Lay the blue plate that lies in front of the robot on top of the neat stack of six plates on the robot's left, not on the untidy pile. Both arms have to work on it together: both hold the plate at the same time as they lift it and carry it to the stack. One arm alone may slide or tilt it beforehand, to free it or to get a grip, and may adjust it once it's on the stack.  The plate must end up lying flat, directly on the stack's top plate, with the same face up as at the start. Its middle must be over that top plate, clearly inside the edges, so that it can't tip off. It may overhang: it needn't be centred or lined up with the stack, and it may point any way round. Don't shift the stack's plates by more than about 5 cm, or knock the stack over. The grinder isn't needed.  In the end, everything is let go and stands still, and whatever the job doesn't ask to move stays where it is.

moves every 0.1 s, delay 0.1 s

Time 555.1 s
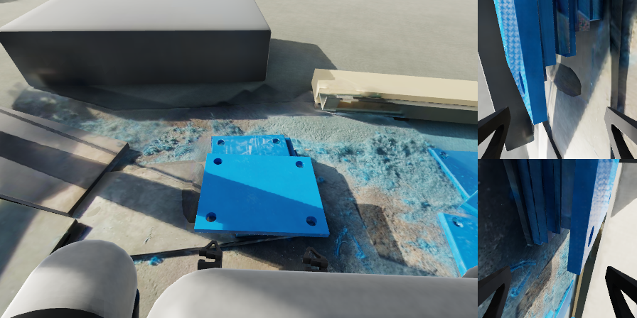C545 R564687326511542590499409542084e568608223 L488689329504543590495590457085e473609228

B481499500
B486500500
B491500500
hold
hold
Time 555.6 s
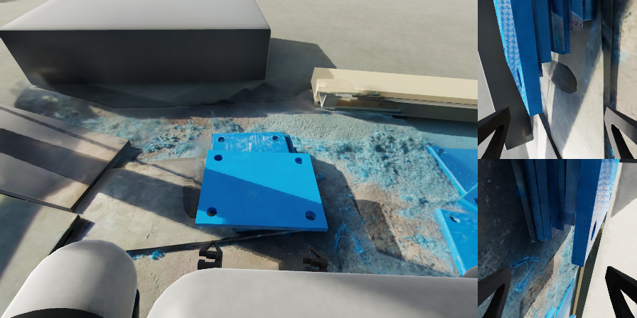C546 R562690322512542590500409542084e564611220 L486692328506543590494590457085e469612227

hold
hold
hold
hold
hold
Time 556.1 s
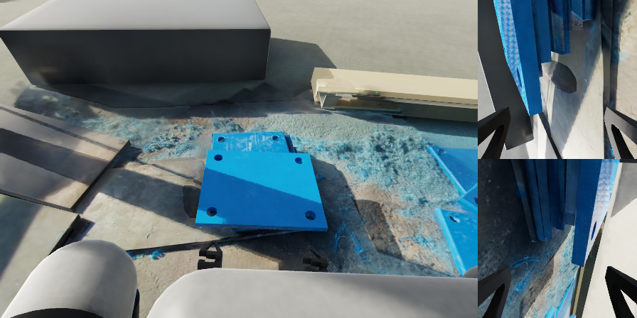C546 R562690322512542590500409542084e564611220 L486692328506543590494590457085e469612227

hold
hold
hold
hold
hold
